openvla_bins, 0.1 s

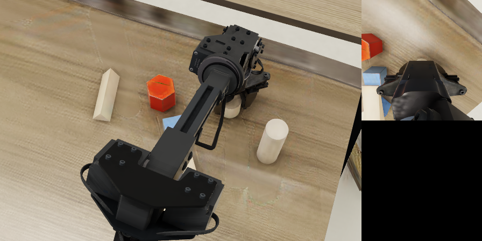R 71 -27 807, 1 40 92, 96 -25 10, 29. Camera 750, 0 -41 -91

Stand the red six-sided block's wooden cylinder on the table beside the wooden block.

128 130 130 126 128 129 208
